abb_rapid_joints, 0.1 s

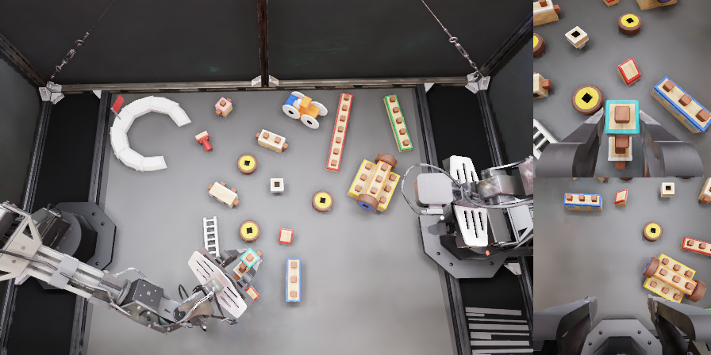R joints 3 -48 39 -3 77 4, 3 -289 234, 1 41 -91, 100 -1 0, 51. L joints -28 12 27 57 52 70, -58 42 97, 48 -51 -71, -72 -69 1, 31. Camera -146 0 925, 31 0 -95, -3 -100 -1
T_ROB_R: MoveAbsJ [3.5,-47.9,38.9,-3.4,76.5,4.1], vmax, fine, tool0;
T_ROB_R: g_MoveTo 51.0;
T_ROB_L: MoveAbsJ [-28.4,11.9,27.1,56.7,51.9,70.1], vmax, fine, tool0;
T_ROB_L: g_MoveTo 30.8;

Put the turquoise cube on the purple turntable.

T_ROB_R: g_MoveTo 51.8;
T_ROB_L: MoveAbsJ [-28.6,11.9,28.2,59.1,51.7,68.2], vmax, fine, tool0;
T_ROB_L: g_MoveTo 0.0;
